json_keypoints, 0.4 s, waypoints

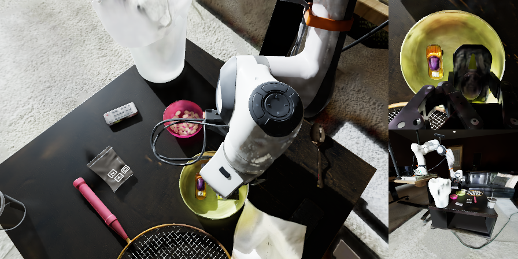R 560 231 71, 4 -5 -100, -72 69 -6, 53. Camera 731 295 682, -30 -33 -89, -74 67 0
{"arm": {"points": [555.0, 236.6, 191.2, 586.2, 205.6, 73.8, 533.3, 256.0, 69.2]}}

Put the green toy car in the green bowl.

{"arm": {"points": [551.5, 236.2, 195.1, 568.5, 219.4, 76.4, 545.0, 242.0, 74.3]}}
